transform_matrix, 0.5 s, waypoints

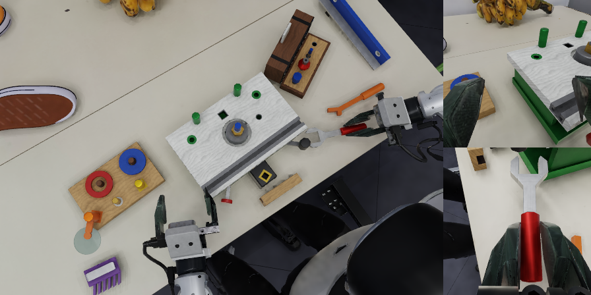R 184 -219 56, 37 73 -57, 91 -40 7, 16. L 264 132 124, 87 -47 -18, -47 -88 2, 72. Camera 164 128 771, 20 -15 -97, -59 -81 1
right matrix: 0.177 0.913 0.367 0.184 0.549 -0.401 0.734 -0.219 0.817 0.071 -0.572 0.056; gripper: 0.016
left matrix: 0.168 -0.469 0.867 0.264 -0.063 -0.883 -0.465 0.132 0.984 0.023 -0.178 0.124; gripper: 0.072

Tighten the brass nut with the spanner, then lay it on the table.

right matrix: 0.236 0.929 0.286 0.178 0.578 -0.371 0.727 -0.214 0.781 -0.006 -0.624 0.018; gripper: 0.000
left matrix: 0.316 -0.238 0.919 0.330 -0.049 -0.971 -0.234 0.166 0.948 0.029 -0.318 0.114
